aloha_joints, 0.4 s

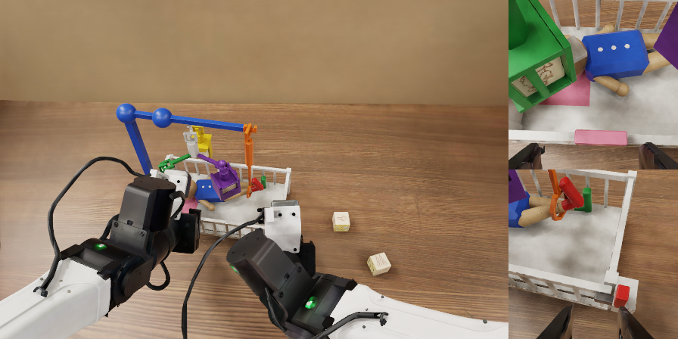R joints 54 88 43 -1 37 32, 303 -7 119, 81 10 -58, 11 -99 -2, 26. L joints -19 74 36 -6 -10 -9, 340 167 118, 73 -6 -68, -9 -100 0, 51. Camera 7 -5 703, 60 6 -80, 5 -100 -4
[-0.327, 1.289, 0.627, -0.112, -0.181, -0.157, 0.56, 0.948, 1.544, 0.759, -0.015, 0.645, 0.567, 0.28]

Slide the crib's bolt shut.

[-0.365, 1.117, 0.640, -0.283, -0.186, -0.186, 0.57, 0.989, 1.452, 0.744, -0.132, 0.705, 0.637, 0.28]
